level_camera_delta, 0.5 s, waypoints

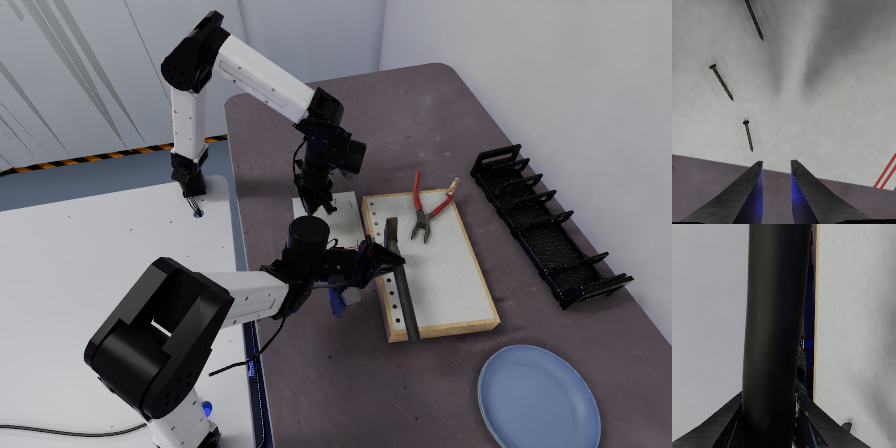R 112 584 318, 97 20 13, -21 98 4, 21. L -62 667 500, -18 97 -17, 44 -8 -89, 12. Camera 719, 0 82 57, 100 0 0

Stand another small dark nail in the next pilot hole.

R500500500500500500479 L489519508502490517500
